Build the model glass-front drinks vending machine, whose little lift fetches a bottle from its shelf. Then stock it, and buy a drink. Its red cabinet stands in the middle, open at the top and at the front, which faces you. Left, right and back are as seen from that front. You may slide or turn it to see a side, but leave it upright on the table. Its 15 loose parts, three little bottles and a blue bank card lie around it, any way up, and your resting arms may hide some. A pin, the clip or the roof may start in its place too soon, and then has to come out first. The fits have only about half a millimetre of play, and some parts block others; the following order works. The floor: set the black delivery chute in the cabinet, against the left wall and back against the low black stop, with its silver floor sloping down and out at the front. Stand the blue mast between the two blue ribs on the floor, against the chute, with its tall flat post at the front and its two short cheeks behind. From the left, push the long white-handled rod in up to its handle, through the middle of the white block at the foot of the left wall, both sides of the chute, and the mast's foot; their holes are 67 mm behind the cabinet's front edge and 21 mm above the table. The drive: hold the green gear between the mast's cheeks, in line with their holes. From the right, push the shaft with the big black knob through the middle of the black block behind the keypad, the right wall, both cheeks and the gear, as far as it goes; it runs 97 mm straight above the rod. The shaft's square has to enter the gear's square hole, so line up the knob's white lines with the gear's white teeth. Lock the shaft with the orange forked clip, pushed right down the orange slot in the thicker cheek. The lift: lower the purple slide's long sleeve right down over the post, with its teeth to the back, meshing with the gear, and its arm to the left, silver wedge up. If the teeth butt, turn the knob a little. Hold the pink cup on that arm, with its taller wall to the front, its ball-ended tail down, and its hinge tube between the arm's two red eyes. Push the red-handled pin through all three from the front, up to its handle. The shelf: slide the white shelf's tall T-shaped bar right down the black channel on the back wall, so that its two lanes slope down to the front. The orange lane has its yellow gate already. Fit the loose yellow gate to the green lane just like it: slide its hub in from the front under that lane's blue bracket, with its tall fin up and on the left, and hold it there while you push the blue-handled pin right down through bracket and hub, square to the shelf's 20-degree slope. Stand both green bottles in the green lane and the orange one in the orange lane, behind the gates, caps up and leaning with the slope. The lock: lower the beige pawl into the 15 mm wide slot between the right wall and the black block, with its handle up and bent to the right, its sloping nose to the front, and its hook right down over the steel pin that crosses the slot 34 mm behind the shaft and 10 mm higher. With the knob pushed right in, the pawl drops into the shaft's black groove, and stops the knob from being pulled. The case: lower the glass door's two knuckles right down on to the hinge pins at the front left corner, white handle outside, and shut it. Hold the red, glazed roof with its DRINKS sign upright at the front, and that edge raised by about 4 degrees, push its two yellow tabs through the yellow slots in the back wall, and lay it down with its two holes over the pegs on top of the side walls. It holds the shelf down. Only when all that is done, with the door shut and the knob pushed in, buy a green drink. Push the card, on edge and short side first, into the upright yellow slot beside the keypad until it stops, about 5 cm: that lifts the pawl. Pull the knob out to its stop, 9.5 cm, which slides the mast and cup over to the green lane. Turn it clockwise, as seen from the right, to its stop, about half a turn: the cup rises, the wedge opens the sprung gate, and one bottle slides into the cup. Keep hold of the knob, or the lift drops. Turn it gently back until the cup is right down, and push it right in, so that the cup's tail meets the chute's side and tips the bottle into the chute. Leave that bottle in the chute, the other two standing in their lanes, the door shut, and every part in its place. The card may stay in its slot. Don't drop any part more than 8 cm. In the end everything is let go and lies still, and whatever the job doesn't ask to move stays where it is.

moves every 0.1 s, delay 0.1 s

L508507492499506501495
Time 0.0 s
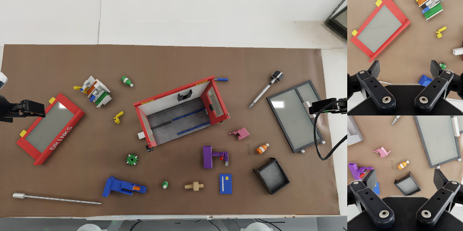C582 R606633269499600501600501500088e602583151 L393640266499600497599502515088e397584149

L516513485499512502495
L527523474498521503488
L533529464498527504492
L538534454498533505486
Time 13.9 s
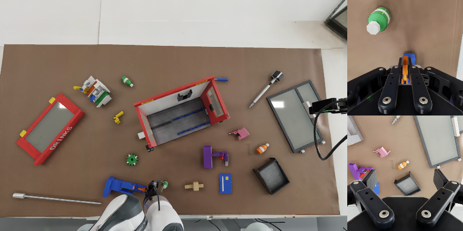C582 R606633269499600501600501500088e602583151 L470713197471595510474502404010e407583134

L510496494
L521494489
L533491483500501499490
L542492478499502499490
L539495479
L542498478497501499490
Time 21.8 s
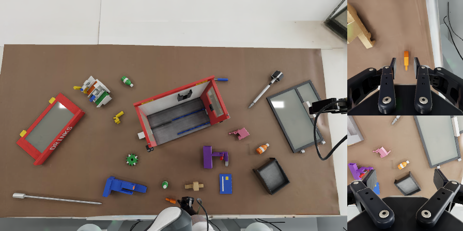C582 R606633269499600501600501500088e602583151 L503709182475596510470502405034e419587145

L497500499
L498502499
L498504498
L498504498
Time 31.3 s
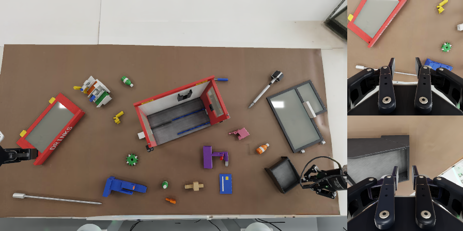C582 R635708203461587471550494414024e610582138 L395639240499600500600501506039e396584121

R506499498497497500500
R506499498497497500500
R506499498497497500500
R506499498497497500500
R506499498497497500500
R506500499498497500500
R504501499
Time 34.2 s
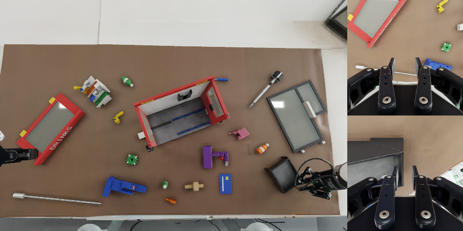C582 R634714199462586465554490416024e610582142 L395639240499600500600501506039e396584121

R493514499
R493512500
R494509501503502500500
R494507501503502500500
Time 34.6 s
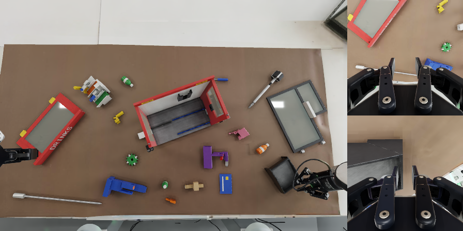C582 R633716198462586465554490416024e611583142 L395639240499600500600501506039e396584121

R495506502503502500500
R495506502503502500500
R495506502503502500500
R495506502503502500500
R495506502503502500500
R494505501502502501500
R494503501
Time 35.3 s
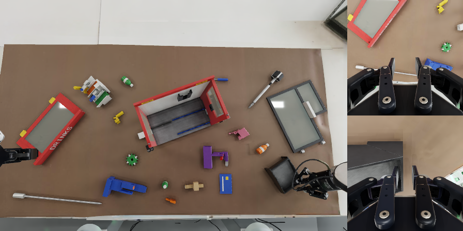C582 R633717198462586466553490416024e611583142 L395639240499600500600501506039e396584121

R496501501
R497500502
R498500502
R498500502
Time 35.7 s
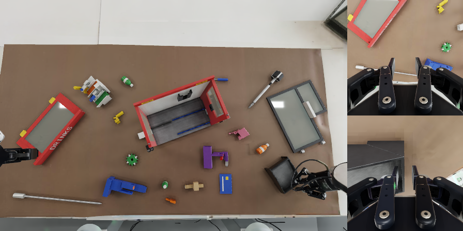C582 R632717198461586467553491415024e611583142 L395639240499600500600501506039e396584121

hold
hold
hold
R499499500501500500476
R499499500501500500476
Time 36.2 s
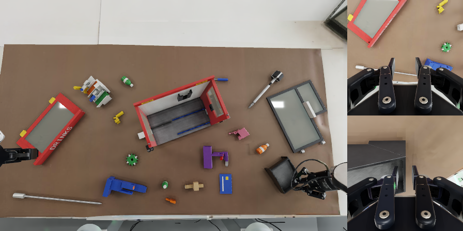C582 R632717199461586467552492415024e611583142 L395639240499600500600501506039e396584121

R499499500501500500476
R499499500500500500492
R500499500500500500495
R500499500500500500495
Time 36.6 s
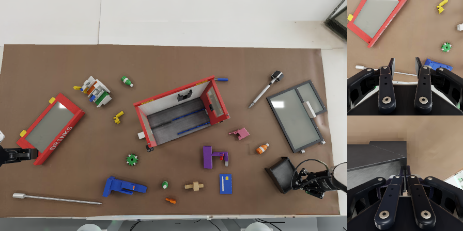C582 R632717199461586467552492415005e610582142 L395639240499600500600501506039e396584121

R500499500500500500495
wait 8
R499485500
R499472499
R486456501
R473444502501501500495
R454439505501503499495
R439439506501504499495
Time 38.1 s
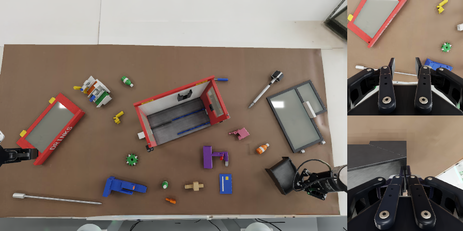C582 R628709199460586468552493415005e609582136 L395639240499600500600501506039e396584121

R426447506501504499495
R420457504501504499495
R418468502501505500495
R417475502501505500495
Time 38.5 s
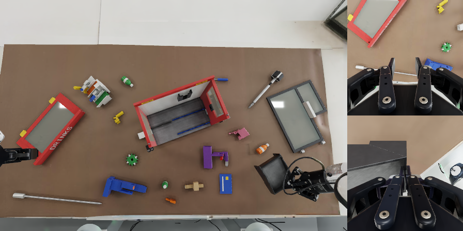C582 R607695204459586471550495413005e605583121 L395639240499600500600501506039e396584121

R418480502501506500495
R418484504501506500495
R419489506502506499495
R419492507502506499495
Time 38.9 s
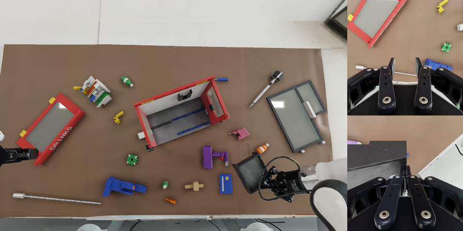C582 R578689206456586473546496411005e603584114 L395639240499600500600501506039e396584121

R419496508502506499495
R418499509502506499495
R418504510502506500495
R418508511501506500495
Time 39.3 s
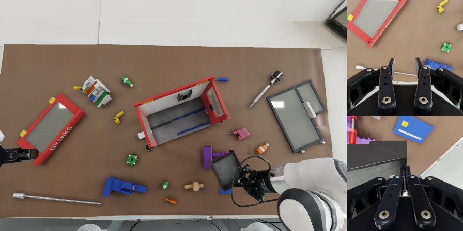C582 R556689207455586477542498409005e603584114 L395639240499600500600501506039e396584121

R419517512500506500495
R419522514499505500495
R420531516499505500495
R420537517499504501495
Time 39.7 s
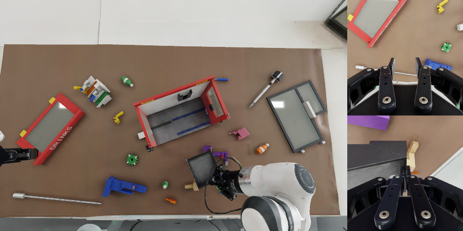C582 R533694209454587482537501407005e600583121 L395639240499600500600501506039e396584121

R426538532498503501495
R433536547498502501495
R442529561497502502495
R447524569497502502495
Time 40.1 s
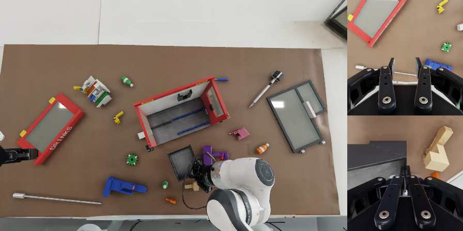C582 R515705215454587485535502406005e593582138 L395639240499600500600501506039e396584121

R455520565497501502495
R463516559
R474510542
R484504527
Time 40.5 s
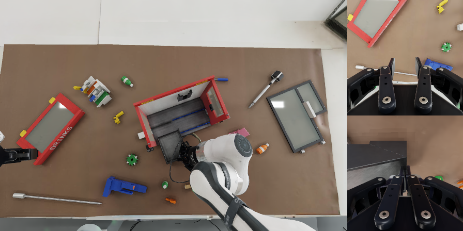C582 R504712231452586483534501406005e587587159 L395639240499600500600501506039e396584121

R490499514
R494496508
R495495505
R496495505
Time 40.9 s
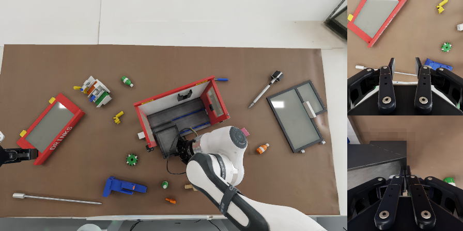C582 R502713235451585483534501406005e585589164 L395639240499600500600501506039e396584121

R496495505
R496495505
R496495505
R496495505
R496496504
R496498501
R497500499
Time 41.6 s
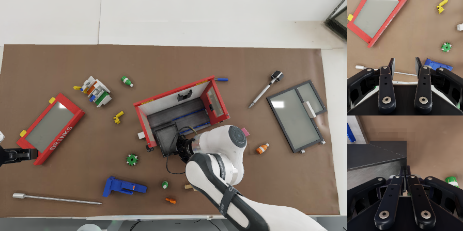C582 R501712237452586484534501406005e585589164 L395639240499600500600501506039e396584121

R499501498
R500502499
R500502499
R500502499
R500502499
R500502499
R500502499
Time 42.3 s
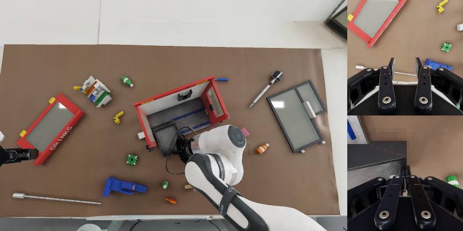C582 R501712236452586484534501406005e585589164 L395639240499600500600501506039e396584121

hold
hold
hold
hold
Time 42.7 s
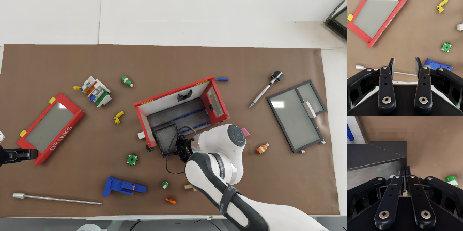C582 R501712236452586483534500406005e585590165 L395639240499600500600501506039e396584121

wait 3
R499502500
R497505499
R497507499
R496509500
R496511501
R497511503
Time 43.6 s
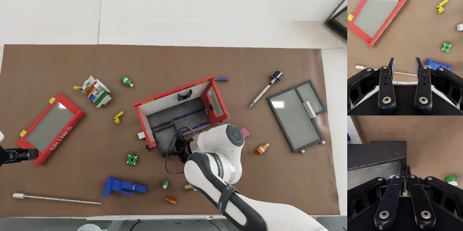C582 R500714235452586482534499406005e584590166 L395639240499600500600501506039e396584121

R497512503
R498512504
R498512504
R498514504
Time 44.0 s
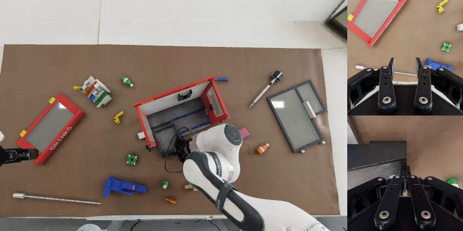C582 R500716235452586481534498406005e584591167 L395639240499600500600501506039e396584121

R499516503
R499518503
R500500500500500500495
hold
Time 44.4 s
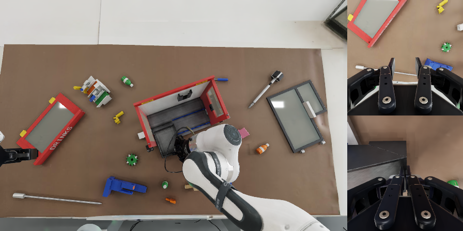C582 R500716235452586481535499406005e584591168 L395639240499600500600501506039e396584121

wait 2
R498500502
R496500504
R496500504
R495501506
R495502506
R494502507
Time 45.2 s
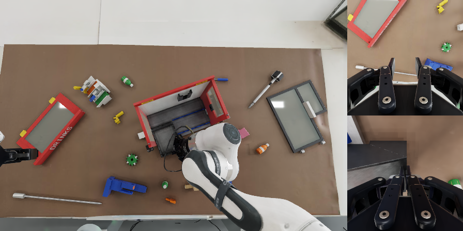C582 R498716237452586481535499406005e583592168 L395639240499600500600501506039e396584121

R493502508
R495502506
R494503506
R493503509
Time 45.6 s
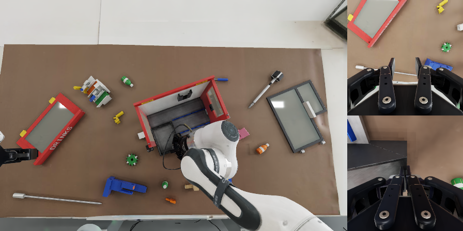C582 R498715238452586481535499406005e583592169 L395639240499600500600501506039e396584121

R493503509
R500500500500500500495
hold
hold
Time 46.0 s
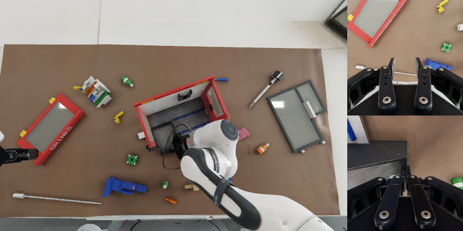C582 R498715238453586480536498407005e583592170 L395639240499600500600501506039e396584121

hold
hold
R499500500
hold
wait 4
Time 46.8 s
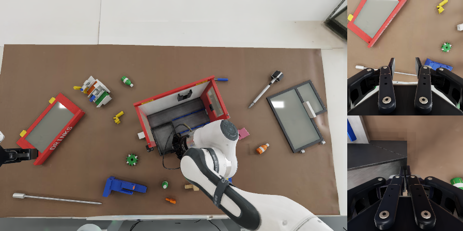C582 R498715238453586480536498407005e583592170 L395639240499600500600501506039e396584121

hold
hold
R496500501
R496500501
R496500501
R496500501
R496500501
R495500502
R495500502
R495500502
R495500502
R495500502
R495500502
R496500502
R496500501
R496500501
R496500501
R496500501
R496500501
R496500501
R496500501
R496500501
R500500500
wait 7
R500500500500500500518
